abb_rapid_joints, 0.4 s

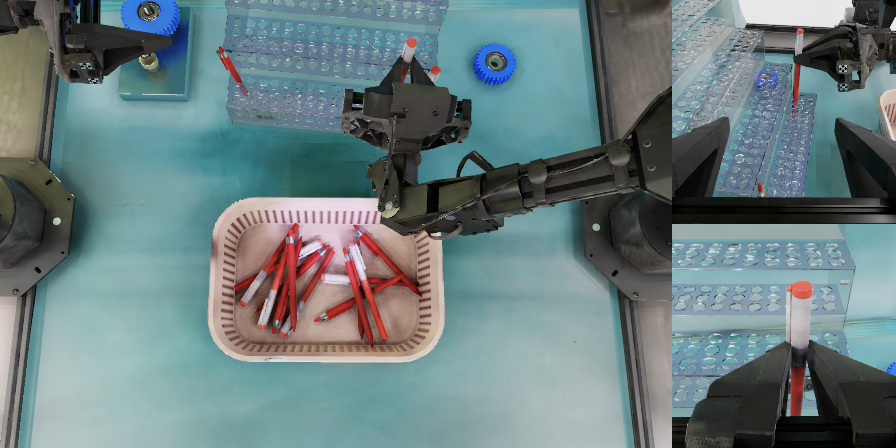R joints 3 21 20 -77 88 132, 181 -95 168, 98 -8 -19, -8 -100 0, 8. L joints 65 -26 55 -99 60 119, 187 186 267, 9 -99 -14, -100 -9 1, 64. Camera -161 6 793, 21 -2 -98, 0 -100 2
T_ROB_R: MoveAbsJ [3.2,21.4,20.0,-76.8,88.1,131.9], vmax, fine, tool0;
T_ROB_R: g_MoveTo 7.6;
T_ROB_L: MoveAbsJ [65.4,-26.5,55.2,-98.7,59.9,119.0], vmax, fine, tool0;
T_ROB_L: g_MoveTo 63.8;

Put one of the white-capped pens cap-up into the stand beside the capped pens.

T_ROB_R: MoveAbsJ [2.5,22.4,20.1,-77.5,87.3,132.6], vmax, fine, tool0;
T_ROB_R: g_MoveTo 0.0;
